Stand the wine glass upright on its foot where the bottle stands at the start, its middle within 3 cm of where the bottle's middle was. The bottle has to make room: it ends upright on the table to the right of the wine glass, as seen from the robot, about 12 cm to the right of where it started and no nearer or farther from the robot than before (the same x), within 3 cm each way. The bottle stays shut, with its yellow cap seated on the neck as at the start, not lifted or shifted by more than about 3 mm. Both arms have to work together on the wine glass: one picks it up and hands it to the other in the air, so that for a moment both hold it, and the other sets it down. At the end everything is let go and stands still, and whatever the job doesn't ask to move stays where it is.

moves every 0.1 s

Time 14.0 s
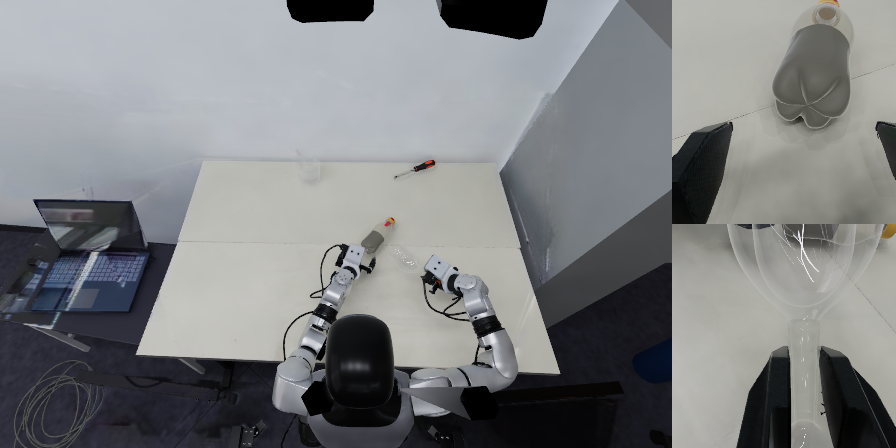C555 R563734371449566555560482578013e590704300 L520748397540540582590500456080e484728319

L502504498
L502504498
L502504498
L502504498
L502504498
L502504498
L502504498
L502503498
L502503498
L502503498
L502503498
L502503498
L501503498
L500502499
hold
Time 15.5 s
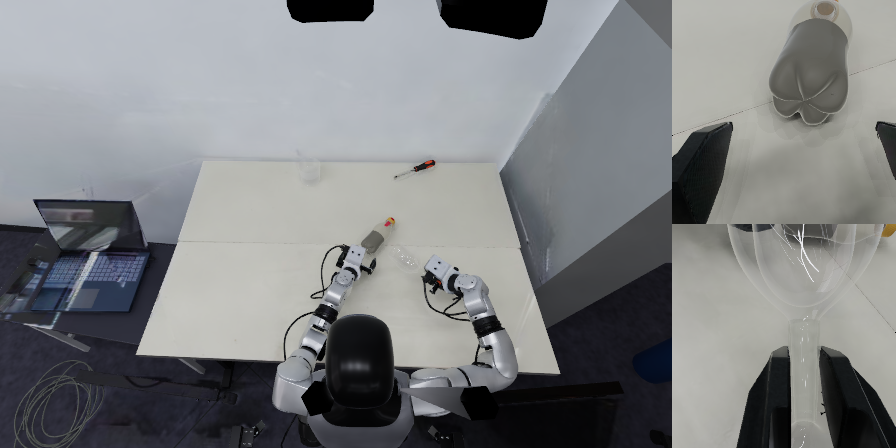C555 R563734371449566555560482578013e590704300 L521748397540541582590500456080e484728319

hold
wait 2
L502501502501501502500
L503501503501501503500
L507501507503502504500
L511500510504503505500
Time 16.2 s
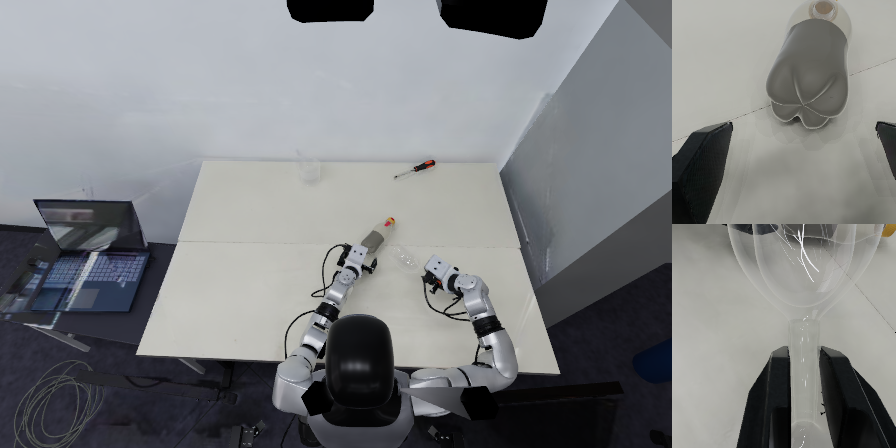C555 R563734371449566555560482578013e590704300 L522749398540541582589503455080e485727320

L508500508503503504500
L506503507502502504500
L506502507502502503500
L506502508502502503500
L505503507502501502500
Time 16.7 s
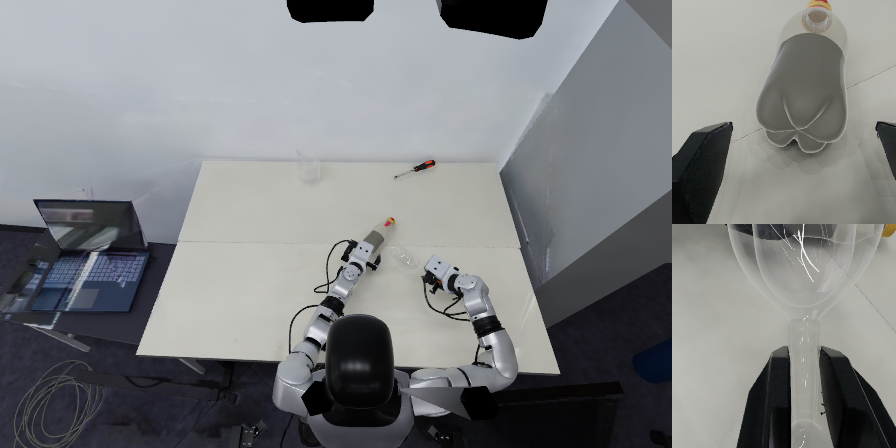C555 R563734371449566555560482578013e590704300 L525749402540540582587511452080e488721324

L503504506
L503504507
L501503506
L500506504
L500504502
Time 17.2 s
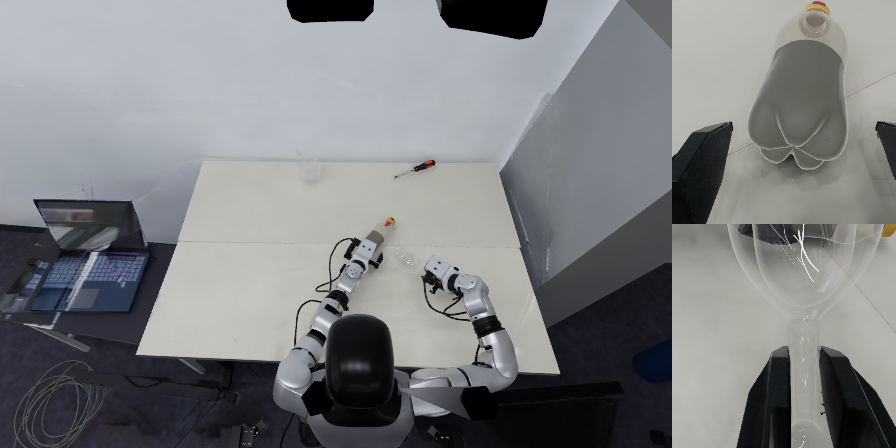C555 R563734371449566555560482578013e590704300 L527750404540539583587512452080e492714327

L498504501
hold
hold
L500499502
L500499502
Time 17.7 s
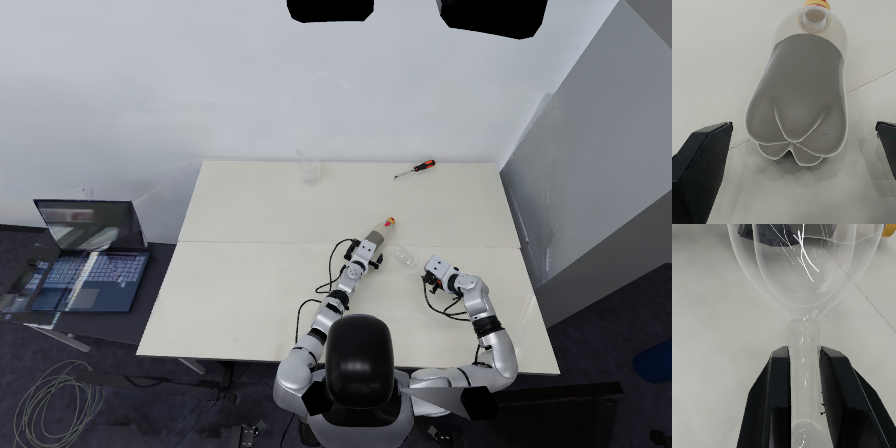C555 R563734371449566555560482578013e590704300 L527751404540540583587511452080e493712327

hold
hold
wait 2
L500500500500500500494
L500500500500500500494
L499500500500500500488
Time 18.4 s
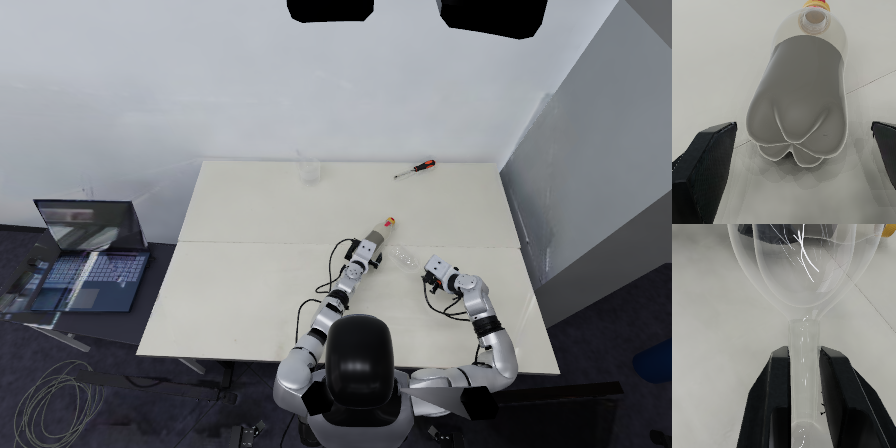C555 R563734371449566555560482578013e590704300 L527750404540539583587511452073e493712327

L499500500500500500488
L500500500500500500488
L500500500500500500488
L500500500500500500488
L500500500500500500488
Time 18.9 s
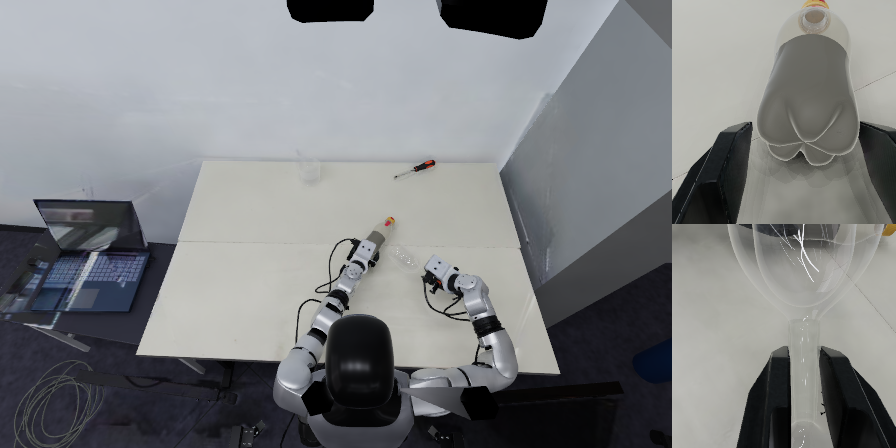C555 R563734371449566555560482578013e590704300 L527750404540539583587511452057e493712327

L500500500500500500494
L500500500500500500494
L500500500500500500494
L500500500500500500504
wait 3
L499499497
L498499494
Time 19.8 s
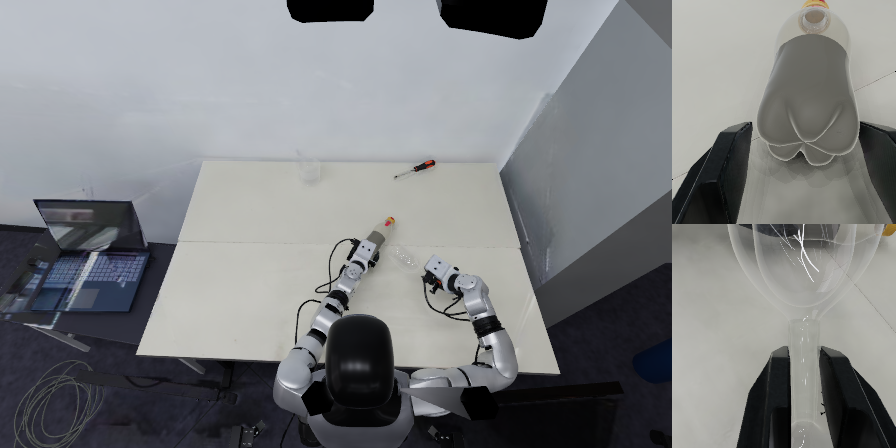C555 R563734371449566555560482578013e590704300 L527750404540539583587511452057e492713327

L496497488500502500500e482535483
L495495484
L490496480499505501500
L487496477500507501500
L484495473500510500500
